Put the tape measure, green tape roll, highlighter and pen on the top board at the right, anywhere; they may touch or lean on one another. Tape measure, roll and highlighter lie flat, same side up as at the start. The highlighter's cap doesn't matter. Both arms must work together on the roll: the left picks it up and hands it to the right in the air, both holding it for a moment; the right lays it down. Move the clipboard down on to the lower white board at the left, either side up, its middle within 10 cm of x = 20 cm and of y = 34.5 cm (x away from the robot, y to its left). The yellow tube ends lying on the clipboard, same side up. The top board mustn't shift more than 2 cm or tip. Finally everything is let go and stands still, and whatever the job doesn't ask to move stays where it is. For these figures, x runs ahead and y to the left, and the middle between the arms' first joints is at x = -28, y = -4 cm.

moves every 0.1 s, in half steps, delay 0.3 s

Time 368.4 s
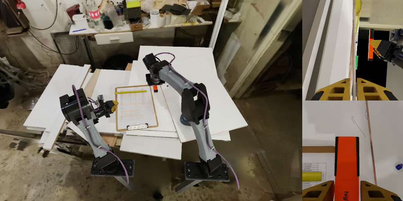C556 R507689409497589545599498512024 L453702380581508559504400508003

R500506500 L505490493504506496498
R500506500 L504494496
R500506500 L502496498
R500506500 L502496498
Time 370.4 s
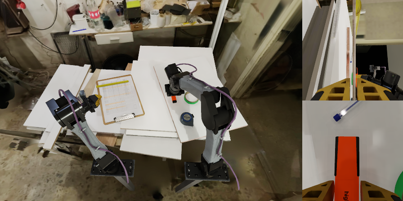C556 R535696394501592539599495509024 L428694387569504572506400500003

R491488513513496507490 L429518515491490489498
R489494511513496507490 L414518521491488491498
R491494509509496505490 L429516513491490491498
R492498505507496505490 L429520511491490491498
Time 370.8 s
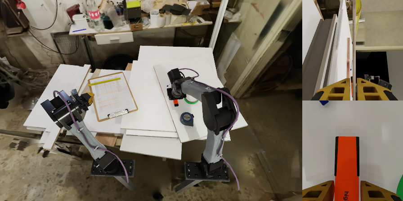C556 R537702393501592540599495510024 L416693390565504576506400500003

R494502501504496504490 L429526513493490491498
R496508498 L415530518493490491498
R496506496 L433528509493490491498
R497510492 L433536509493492491498
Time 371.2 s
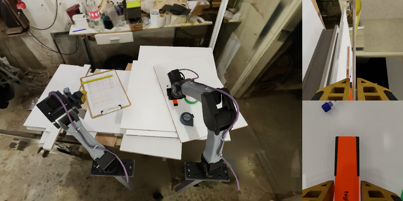C556 R537702394499590544599496510024 L405692394561504579505400501003

R497512490 L433548511493492491498
R499514490 L419562518493492491498
R499514488 L440554508493492491498
R499514488 L454564503493494491498
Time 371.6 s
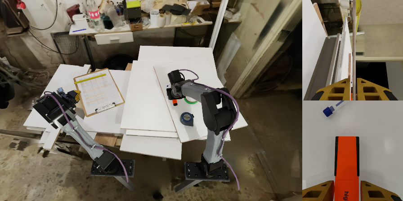C556 R536703395498589546599497510024 L394694396557504582505400501003

R499514488494498501490 L462576502493494493498
R499514488494498501490 L457594508495494494498
R499514488494498501490 L466578501495496494498
R499514488494498501490 L474582497498496496498
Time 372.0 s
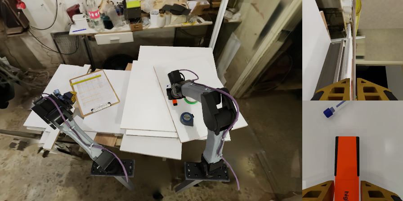C556 R536703395498588547599497510024 L386701399555504583504400503003

R501514488 L478580498
R501514488 L480596500
R501514488 L485580495
R501512488494498499518 L487584493
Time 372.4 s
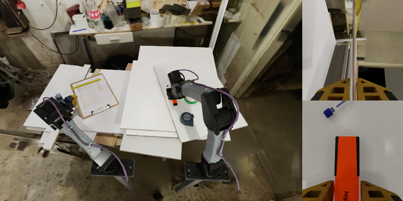C556 R536703395498588547599497510024 L383712400554504584501400505003

R501514488494498499518 L485582495
R501512488494498499516 L484594498502496504498
R497506494 L489608493
R497506494 L491612491
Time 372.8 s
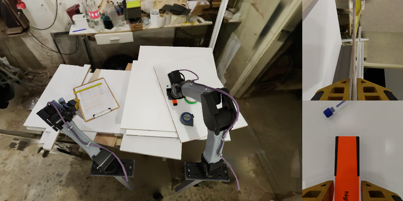C556 R536703395498589546599497510032 L382724400554504584499400506003

R497506494 L489582493
R497506494 L487566493
R497506494 L487558495
R499478494 L485558495
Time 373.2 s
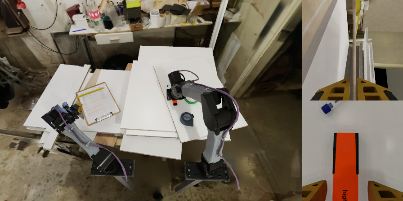C556 R537704395498589546599497510040 L382738400554504584500400505003

R499452494 L491562491
R498450496 L495552488
R498430502 L495540488
R497416508508502503500 L493532491
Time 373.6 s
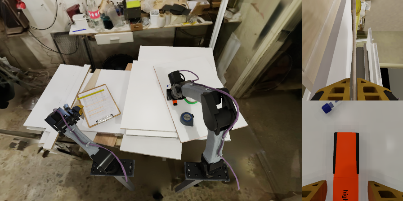C556 R537704394498589545599497511040 L381745401554504584502400504003

R495404515514502503500 L491530491
R496400517517502504500 L493532491
R496404517519502504500 L495534488
R496408517519502504500 L495534488
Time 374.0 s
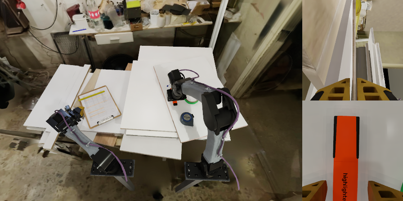C556 R537702391499593537599496512040 L381748401554504584501400504003

R496414517519502504500 L495532488
R495416515519502504500 L495534488
R494416517519502504500 L495534488
R494414517520502504500 L495536488
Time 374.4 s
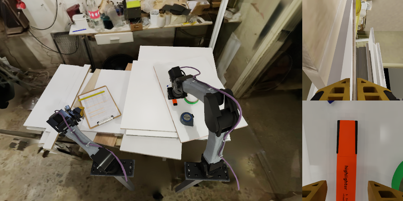C556 R537697390499593537599496512040 L381748401554504584502400503003

R494414517521502506500 L497536488
R494420517521502506500 L497536488496496496498
R494426521521504506500 L497536488496496496498
R494430523520504504500 L497536488496496496498
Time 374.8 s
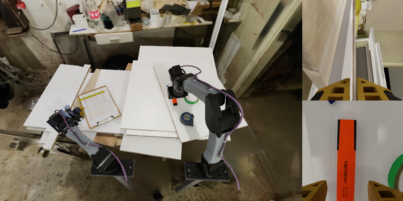C556 R538695389499593536599496512040 L381748401555504584502400503003

R494432523520504504500 L497534488496496496498
R494432523521504506500 L499534488496496496523
R494432523521504506500 L499532488493496495523
R494440521519502504500 L501528490494496497517
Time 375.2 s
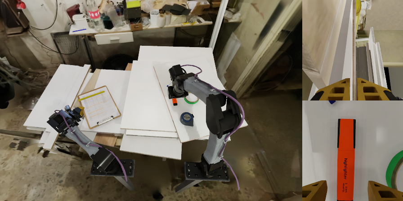C556 R538694389499593536599496512040 L381749401555503584503400502003

R498460516512502503500 L498516496
R501486508506502499500 L496506502501496506500
R502504502 L494504505501496506500
R502508500 L496506504498496504500
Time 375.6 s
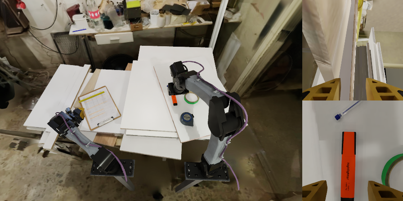C556 R537686391497590543599498512040 L381752399555503584498400505024

R502508500 L496506504
R502508500 L496506504
R504508500 L496506504
R502508500 L496506504
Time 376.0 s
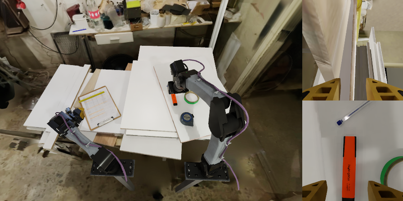C556 R537684392497589545599497512040 L381752399555503584500400504025

R502506500 L498504502
R500508500 L500504502
R500508500
R500506500
